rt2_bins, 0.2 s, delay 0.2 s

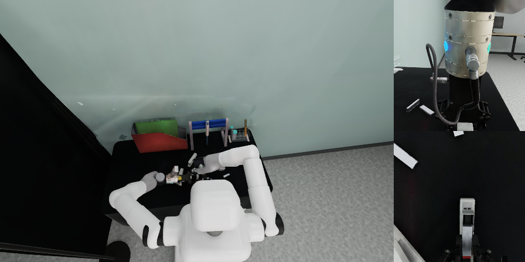R 384 -22 50, 1 -14 -99, -100 -6 0, 12. L 377 41 89, 6 -98 -18, -100 -7 1, 32. Camera -119 52 1247, 62 -3 -79, -7 -100 -2

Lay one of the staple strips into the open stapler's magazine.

0 127 128 124 128 128 128 225 128 128 128 128 128 128 138
